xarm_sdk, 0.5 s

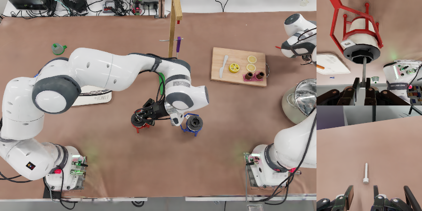R 596 -886 60, -15 -69 -71, -98 22 0, 36. L 184 123 182, -3 79 -62, -100 -2 3, 12. Camera -92 24 1045, 36 1 -93, 0 -100 -1
right.set_servo_cartesian([596.5, -886.1, 59.9, 179.8, -45.0, -102.3])
right.set_gripper_position(362)
left.set_servo_cartesian([184.2, 122.6, 181.8, 176.9, 51.9, -91.6])
left.set_gripper_position(118)

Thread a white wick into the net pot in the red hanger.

right.set_servo_cartesian([596.6, -886.0, 59.9, 179.8, -45.1, -102.3])
right.set_gripper_position(360)
left.set_servo_cartesian([188.2, 122.6, 163.3, 179.7, 51.6, -89.6])
left.set_gripper_position(2)
